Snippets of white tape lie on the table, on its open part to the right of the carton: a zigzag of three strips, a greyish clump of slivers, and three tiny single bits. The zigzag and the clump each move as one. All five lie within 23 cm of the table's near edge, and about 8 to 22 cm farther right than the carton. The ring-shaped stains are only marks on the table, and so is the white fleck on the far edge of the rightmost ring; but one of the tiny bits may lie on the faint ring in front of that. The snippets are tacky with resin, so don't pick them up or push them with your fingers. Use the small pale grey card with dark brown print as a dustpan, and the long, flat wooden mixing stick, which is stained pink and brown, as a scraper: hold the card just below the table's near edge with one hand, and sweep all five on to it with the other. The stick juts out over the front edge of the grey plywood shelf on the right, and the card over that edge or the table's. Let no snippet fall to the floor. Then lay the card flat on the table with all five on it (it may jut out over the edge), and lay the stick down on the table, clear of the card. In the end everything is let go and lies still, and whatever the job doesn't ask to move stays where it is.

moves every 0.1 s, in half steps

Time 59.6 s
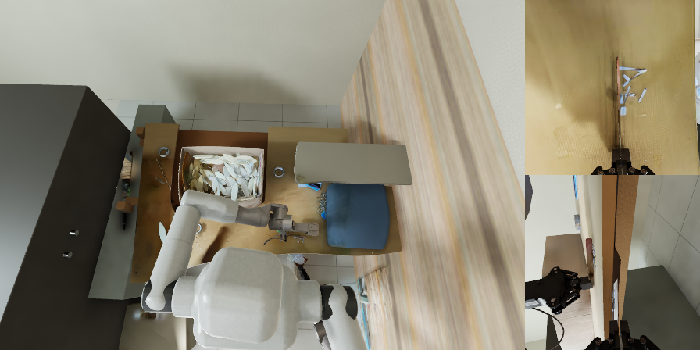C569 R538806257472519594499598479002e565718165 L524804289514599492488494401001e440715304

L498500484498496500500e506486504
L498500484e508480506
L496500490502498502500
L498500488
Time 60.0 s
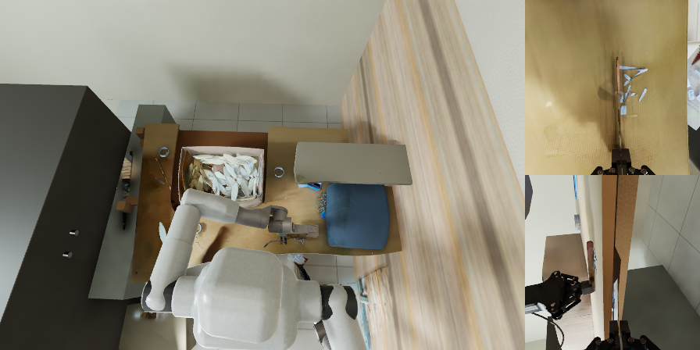C569 R538806257472519594499598479002e565718165 L524804286514599492491493401001e440714304

L500500484500496500500e510480504
L500500484e514468508
L496500494
L498500494502498500500
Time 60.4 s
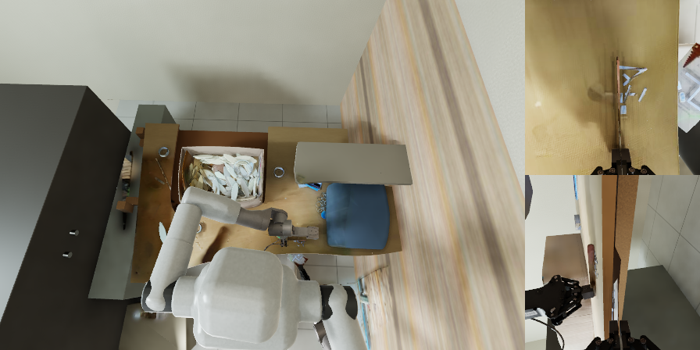C569 R538806257472519594499598479002e565718165 L524804284514599492493493400000e442711305

L498500490e512474504
L500500488498496500500e516468506
L496500494
L498500494502498500500
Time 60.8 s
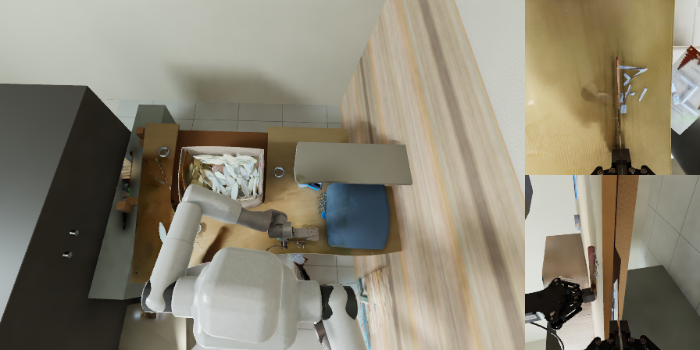C569 R538806257472519594499598479002e565718165 L524804282514599492496493400001e443707306

L498500494
L500500492e510486500
L500502490500498502500e512484500
L498500492
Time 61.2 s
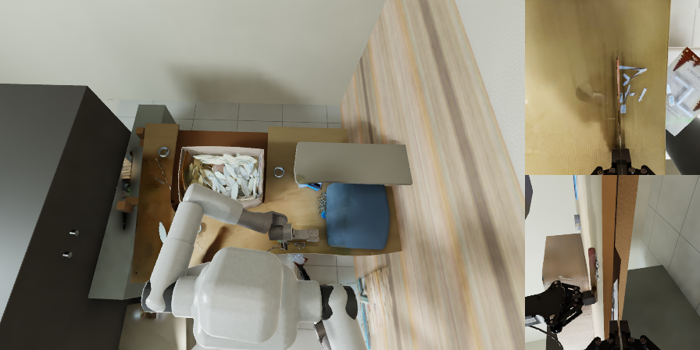C569 R538806257472519594499598479002e565718165 L524804280514599492497493400001e445706306

L498500492500498500500
L498500496
hold
hold
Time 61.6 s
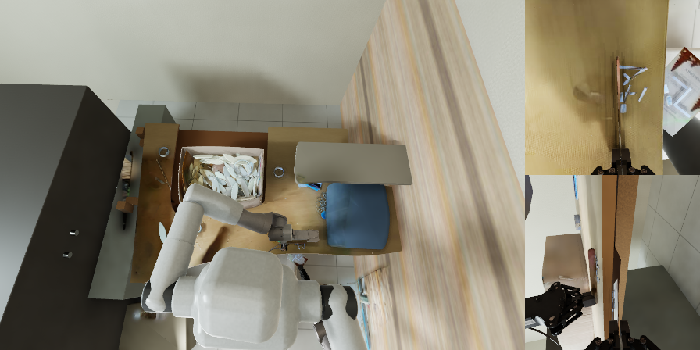C569 R538806257472519594499598479002e565718165 L524804280514599493498493400001e445706306

hold
R506500502 L498502498
R510500502 L498502496
R512500502 L500500490500500502500
R512500502 L500500484500500504500
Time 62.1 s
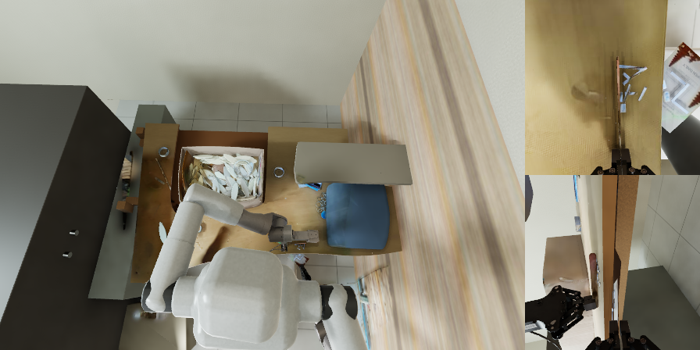C569 R540806258472519594499598479002e565718165 L523804279514599493498493400001e445706305

R510500502 L500500478
R504500502 L498500476
L498502472
L500502472
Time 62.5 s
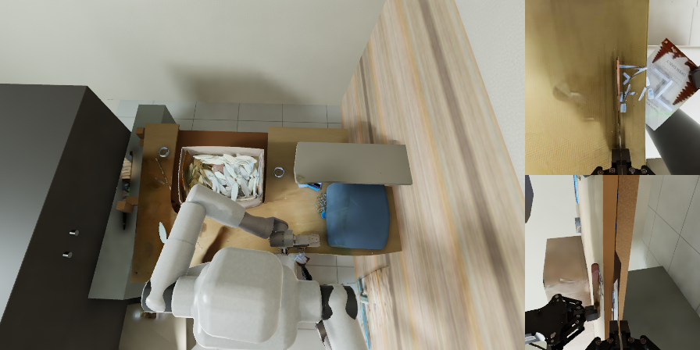C569 R540806258472519594499598479002e566718165 L523804275513599493498493400001e447707305

L500500472500502502500
L498500472
L500500472
L500502472
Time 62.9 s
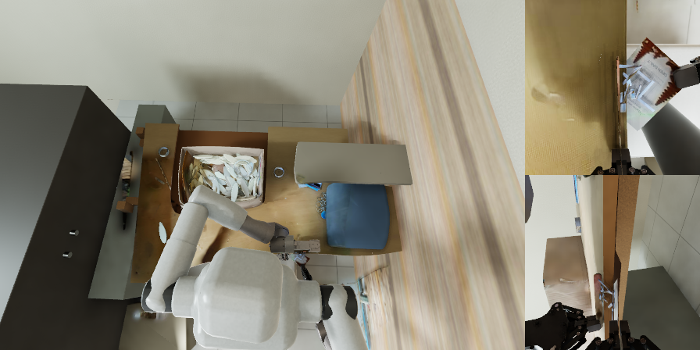C569 R540806258472519594499598479002e566718165 L523804270512599494498494400000e449708304

L500500470
L498500468498502502500
L500492478e500522494
L504484484
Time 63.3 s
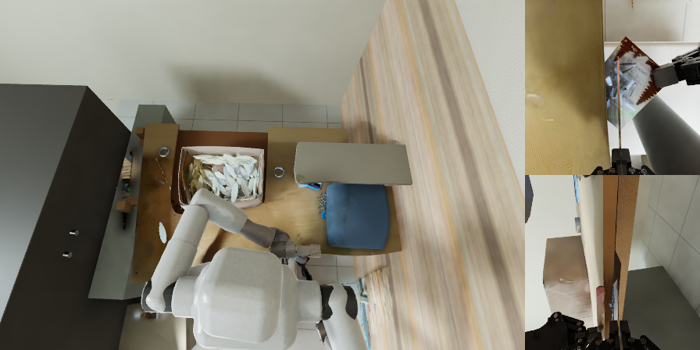C569 R540806258472519594499598479002e566718165 L523804265511599493498493400001e449712303

L504482504
L502482518
L502482528
L504482528
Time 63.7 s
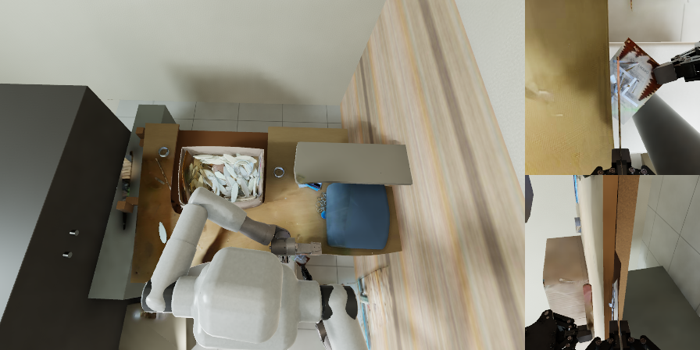C569 R540806258472519594499598479002e566718165 L523800268511599492497492400001e448710304

L504484526
L504486528
L504486530e500470506
L504486532e502466508
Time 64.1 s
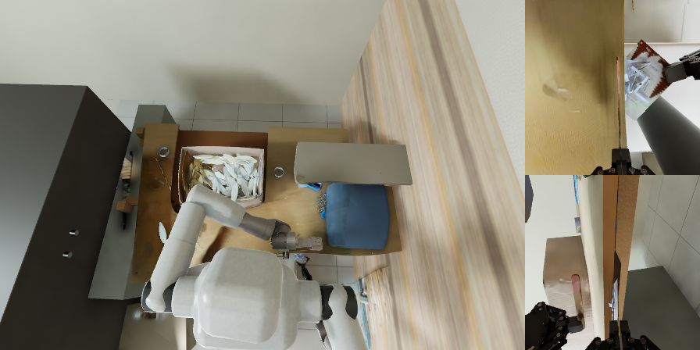C569 R540806258472519594499598479002e566718165 L524797272511599492497492400001e447707305

L502488534
L502492528
L504490524
L504490522e506470504
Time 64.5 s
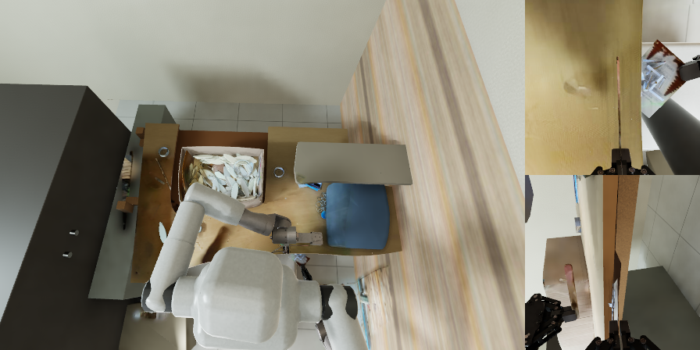C569 R540806258472519594499598479002e566718165 L524796276511599492497492400001e446704306

L502492520e508464504
L500494524
L502494520
L502494514
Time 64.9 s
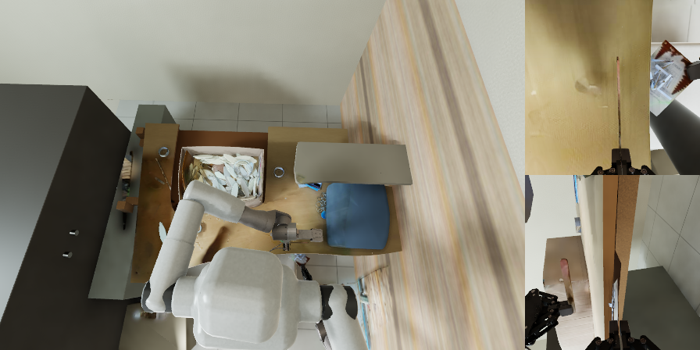C569 R540806258472519594499598479002e566718165 L524794279511599492497493400001e447699306

Re510498502 L502494512e506476500
Re510498502 L502496512e508474500
L500496518
L502496514
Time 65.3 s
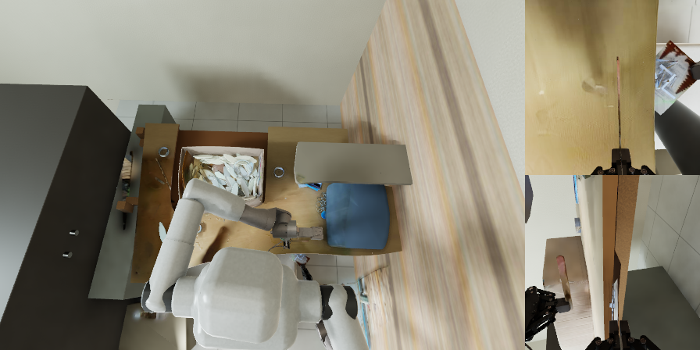C569 R541806258472520594499598479002e567718166 L525794281511599492497493400001e447696306

L502496512
L502494514
L502494514e506478500
L502494514e508476500
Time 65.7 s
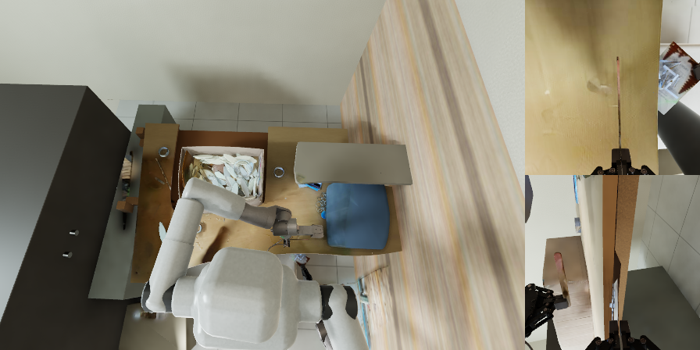C569 R541806258472520594499598479002e567718166 L525793283511599492497492400001e447695306

L500496516
L502496514
L502496512
L500496512
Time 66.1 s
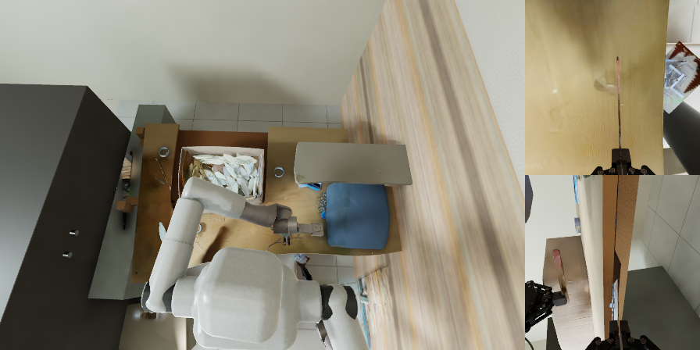C569 R541806258472520594499598479002e567718166 L525792285511599492497493400001e448693306

L500496508e504486498
L500498506e506486498
L500500504
hold
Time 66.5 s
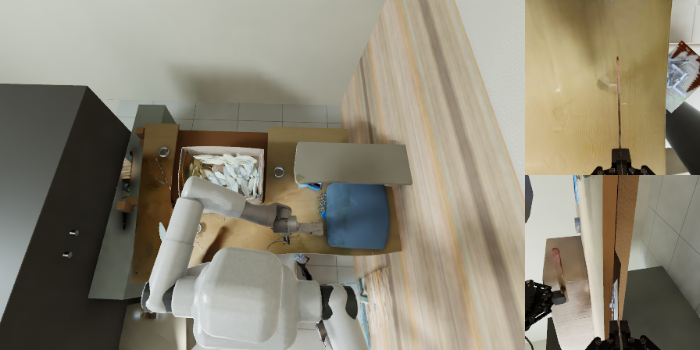C569 R541806258472520594499598479002e567718166 L525792285511599493497493400001e448691306

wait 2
R500500494 L502500504504498500500
R500500488 L502500506506498500500
R500502476 L500504508508502500500
R498502470 L500506508512502500500
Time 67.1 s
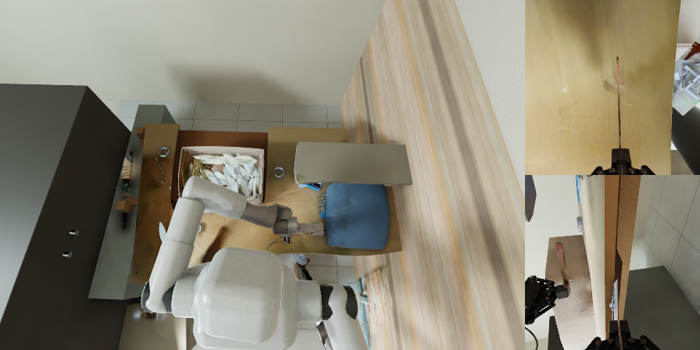C569 R541806255472518594499598480002e567718165 L525792287511599498498498400001e449691306

R498506470 L500504508512500500500
R498504470 L500506502512500500500
R498502468500500500499 L502508508516502500500
R498502472 L502508502512502500500
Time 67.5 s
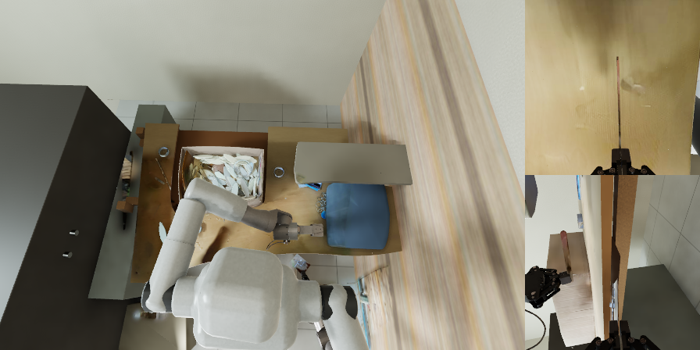C569 R540805250472518594499598481002e566717165 L525794291511599510498510401001e449696306

R498494480512500500499 L502510504514500500500
R498486484524500500499 L502512512520500500500
R500492504522500498499 L502514508522502498500
R502492520520500498499 L502514506522502498500
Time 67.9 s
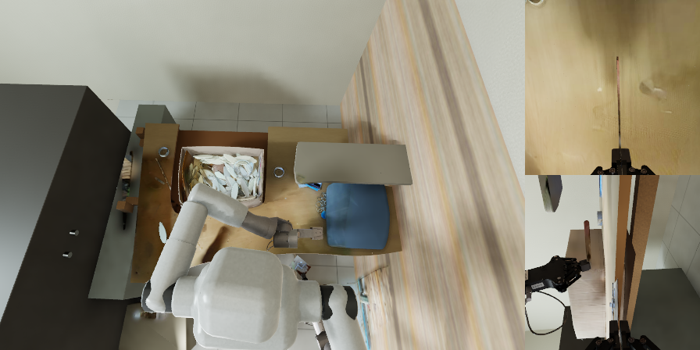C569 R540802249471504596499600496002e565721166 L525796295511596526498527404001e449705305

R502494528512500500499 L502512504516502500500
R502502528 L502510500510502500500
R500502528 L502506506510500500500
R502500528 L502508506510500500500
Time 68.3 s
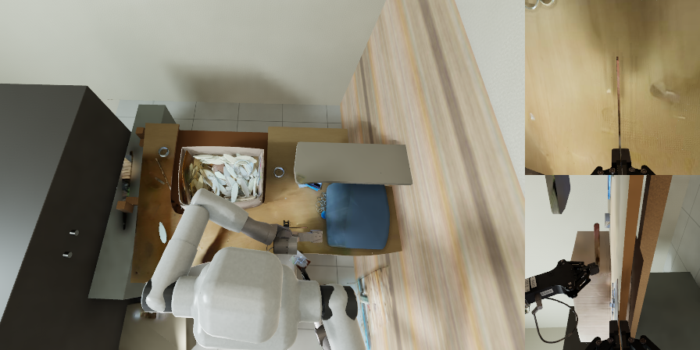C569 R540802255471501596499600499002e565724168 L525797297511593536498536407001e449713303

R504500528 L502508502506500500500
R504500526 L500508502504500500500
R502498522 L502506504504500498500
R502500520 L500506504504500500500
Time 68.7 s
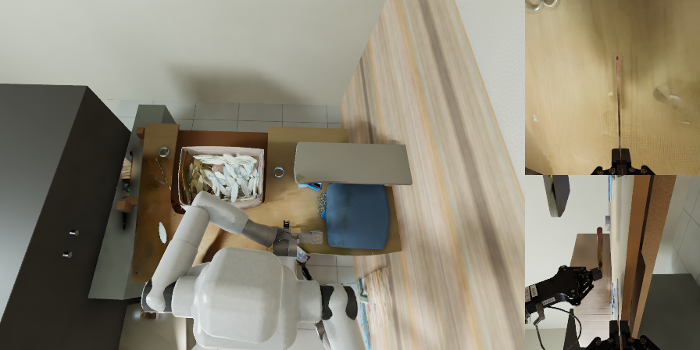C569 R540802259471501596499600499002e565725169 L526798298512591539498539408001e449716302

R502500518 L500506502504500500500
R504500518 L500506502
R502500510e490506500
R502500510e490506500 L500504502502500500500
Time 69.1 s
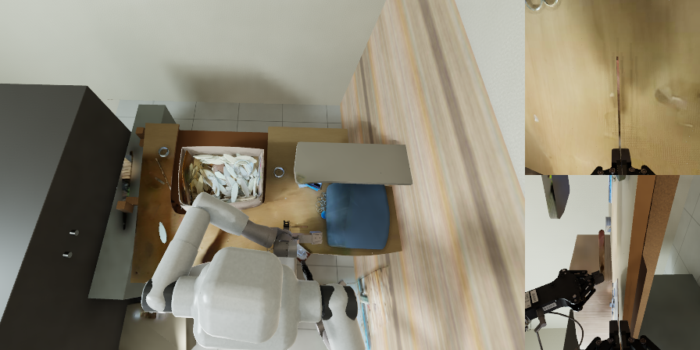C569 R541802262471501596499600499002e565726169 L526799298512591540498541409001e449717301

R502502510 L498504504
R502502512 L498506502
R502502512 L500504502
R502500512 L500506502
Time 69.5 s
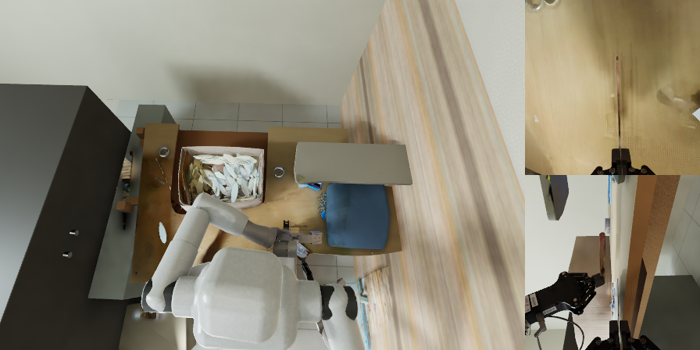C569 R541802264471501596500600499002e564727169 L526800299512590541498542409001e449718301

R502500510 L500504502
R502500510 L498504502
R502502510 L498504502
R502502510 L498506502502500502500
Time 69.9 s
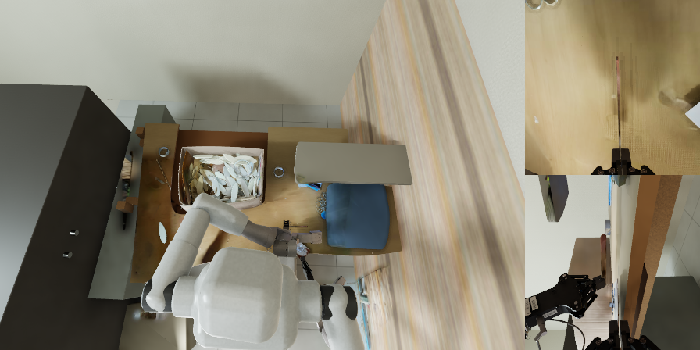C569 R541802266471501596499600499002e564728170 L526800299512590541498542409001e449718301

R502500506 L500504502
R502502506 L500506500
R502506506 L500506502
R502508508 L500508502
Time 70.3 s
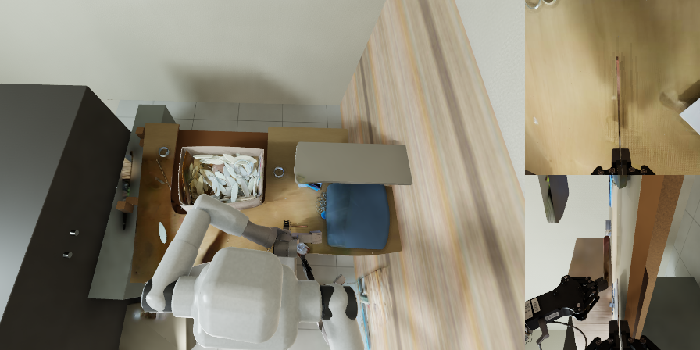C569 R541803268471500596500600499002e564729170 L526801300512590542498542409001e449719300

R502508504 L500506502
R500506500 L498506502
R500508498 L498504502
R500506498 L498504502
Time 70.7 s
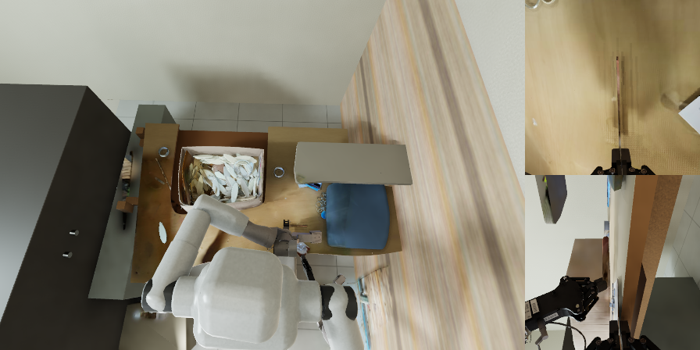C569 R541804268471501596500600499002e564730171 L526802300512590542498542409001e449720300

hold
hold
hold
hold
R500502498500500500514 L500500500500500500514
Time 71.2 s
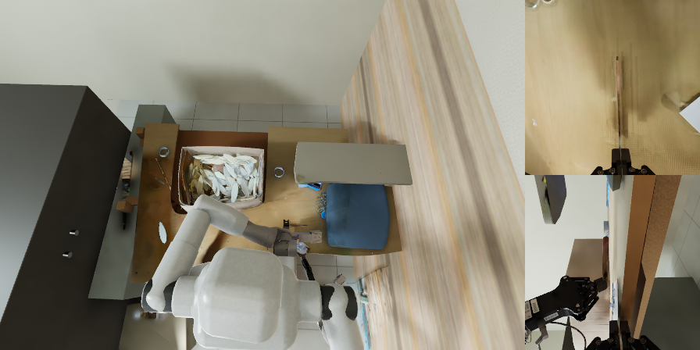C569 R541804268471501596500600499003e564730171 L526802300512590542498542409001e449720300

R500502500500500500514 L500500500500500500510
R500502500500500500511 L500500500500500500507
hold
hold
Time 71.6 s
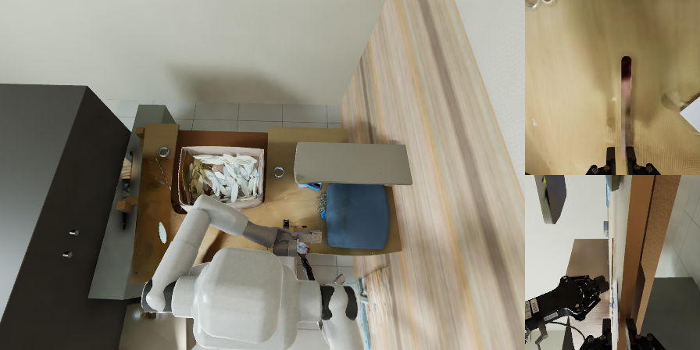C569 R541804268471501596500600499015e564730171 L526802300512590542497542409010e449720300

hold
hold
R502500492 L500494498
R504500484 L500486496
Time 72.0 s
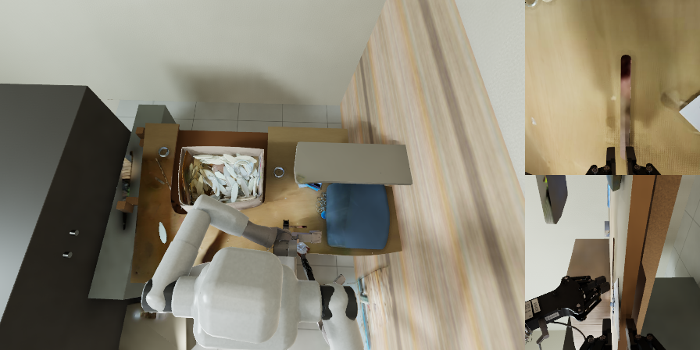C569 R542804267471500596499600500015e564730171 L525802300511590542498542409010e449719300

R506502476 L500476492498500498500
R508500472 L502470492496500498500
R510500472 L502468492494500500500e504462514
R510502480 L504476496e506468510
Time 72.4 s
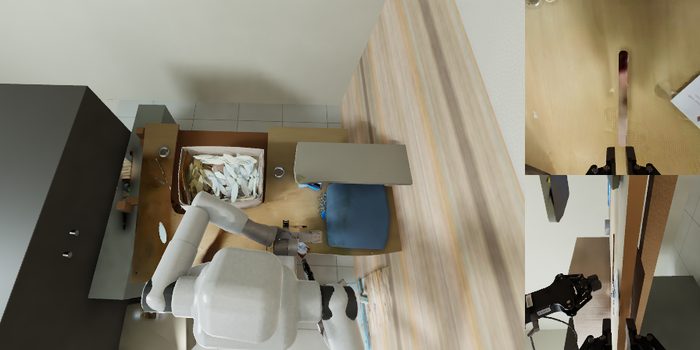C569 R542804262471500596499600500015e564728170 L525797298511592538498539408010e448715302

R508496482 L506476496494502498500
R508486482 L502476486488500498500
R508482480 L500470488486500498500e504436518
R508484482 L502472490486500500500e508426516
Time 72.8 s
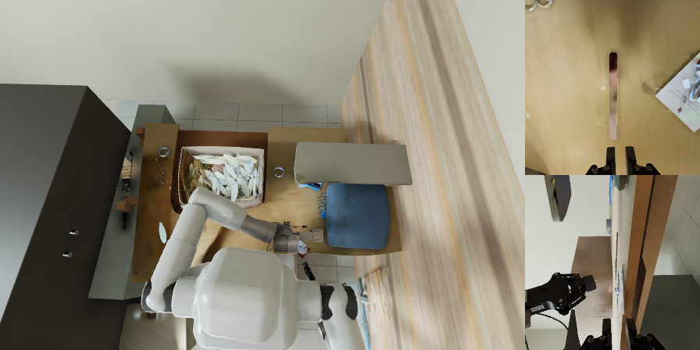C569 R544801259471501596499600499015e565725168 L525793295512595529498529404010e448709304

R506490488 L500474504494502502500
R506492494 L502482498494500500500
R504492498 L502486496494500500500e504460506
R504494498 L500486496494500500500e506456504
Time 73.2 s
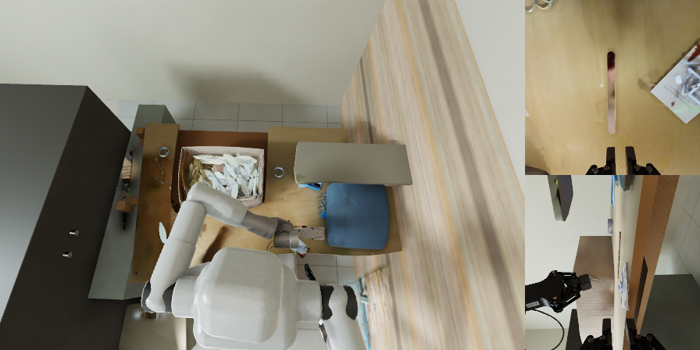C569 R544800257471501596499600499015e565723167 L525790294511597524498524403010e449702305

R504494498 L500486500498500500500
R504494498 L500488496496500500500
R504494498 L500490494494502500500
R504494498 L500490496496500498500
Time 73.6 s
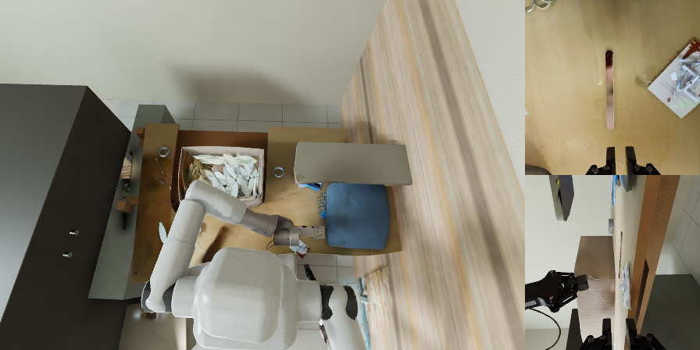C569 R544799257471501596499600499015e566722167 L525788293511597520498521402010e448698306

R504494498 L502490496496500498500e502470502
R502494498e492496496 L502490494494500500500e506464500
R502496500e492498496 L500488502
L500490498496500500500
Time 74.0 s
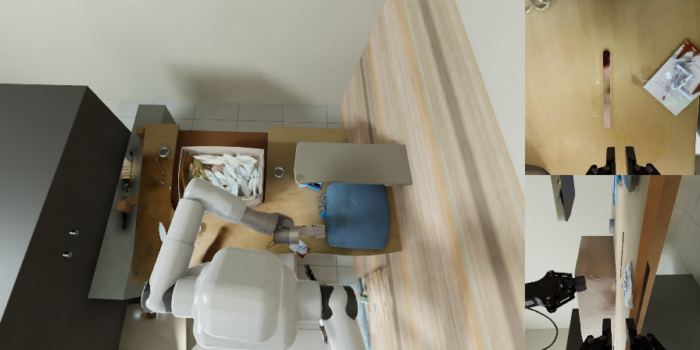C569 R545799257471501596499600499015e565722166 L525786292511598517498517402010e449694306

L502490496
L502488498496500500500e500478500
L500490496496500500500e502474500
L500494502
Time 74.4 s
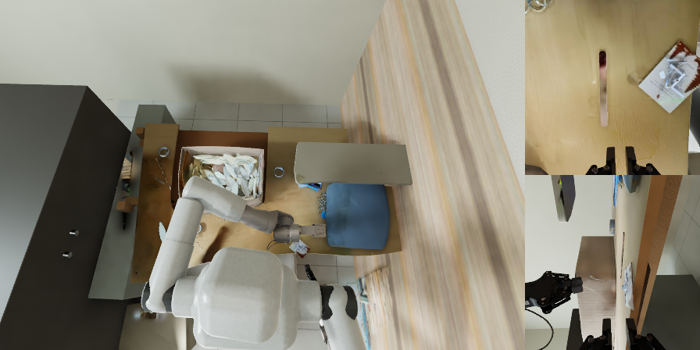C569 R545798257471501596499600499015e565722166 L525785291511598514498514401010e448692306

hold
hold
hold
hold
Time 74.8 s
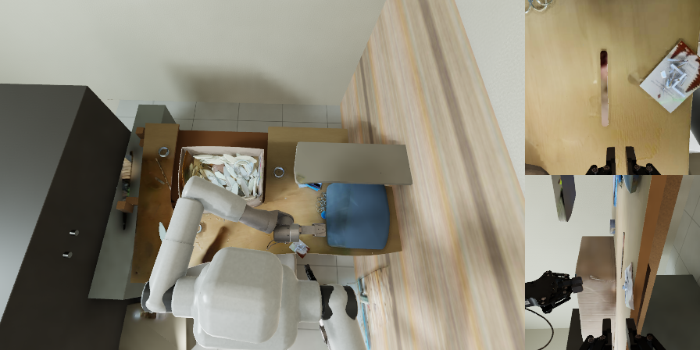C569 R545798257471501596500600499015e565722166 L525784292511598514498515401010e448691306

hold
hold
hold
hold
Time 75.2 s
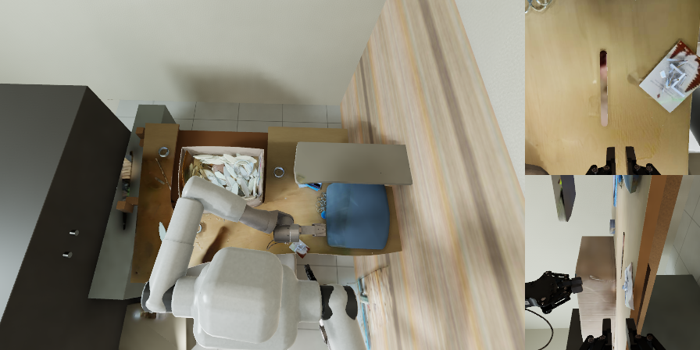C569 R545798257471501596500600499015e565722166 L525784291511598514498515401010e448691306

hold
hold
hold
hold
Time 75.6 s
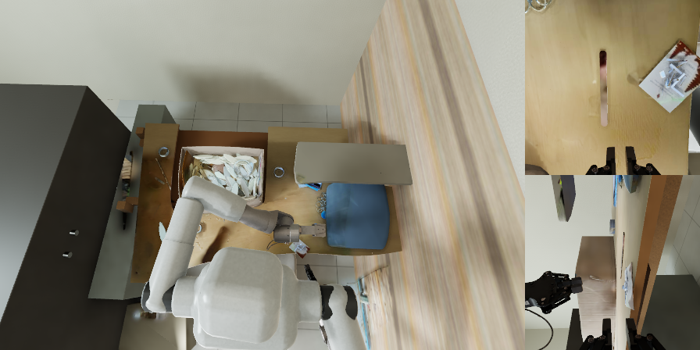C569 R545798257471501596500600499015e565722166 L525784291511598514498514401010e448691306

done
